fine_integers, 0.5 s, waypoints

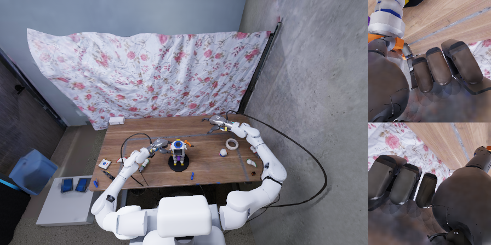R 654 -215 315, 24 41 -88, -88 -30 -38, 90, tips -57 -105 237, -61 -211 242, -20 -140 138, -1 -142 133, 16 -149 128. L 537 60 184, -6 -50 -87, 99 -17 3, 11, tips -79 152 210, -80 176 216, -43 152 124, -25 150 119, -8 162 111. Camera -118 13 1284, 65 -4 -76, -6 -100 1
65367,-21474,31549,-21961,14746,454,8956,-5725,-10513,23664,-6115,-21115,24218,-1962,-13998,13801,-95,-14177,13320,1611,-14925,12802,53666,6044,18429,20933,17583,-5367,1060,-7920,15166,20959,-8031,17644,21550,-4283,15241,12401,-2503,15004,11863,-846,16170,11144

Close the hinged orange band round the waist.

65011,-19128,28346,-19983,16498,5972,9177,-5717,-10554,23674,-6079,-21040,24233,-1961,-13997,13802,-95,-14177,13320,1611,-14925,12802,53673,6049,18429,20951,17583,-5363,0,-7969,15095,20990,-8025,17630,21546,-4280,15236,12411,-2503,15004,11865,-846,16170,11144
